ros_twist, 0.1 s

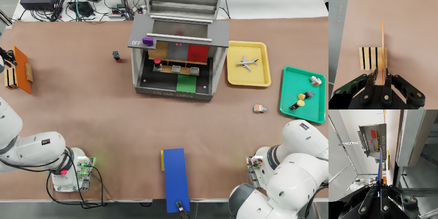R -214 -42 42, 88 47 4, 4 2 -100, 5. L 530 914 143, 1 1 -100, 33 -94 0, 26. Camera -88 16 1042, 35 1 -94, 0 -100 -1

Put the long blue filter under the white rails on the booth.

right_twist: {linear: {x: -0.064, y: -0.070, z: 0.096}, angular: {x: -0.08, y: 0.14, z: -0.67}}
right_gripper: {position: 0.000}
left_twist: {linear: {x: 0.000, y: 0.000, z: 0.000}, angular: {x: 0.00, y: 0.00, z: 0.00}}
left_gripper: {position: 0.026}
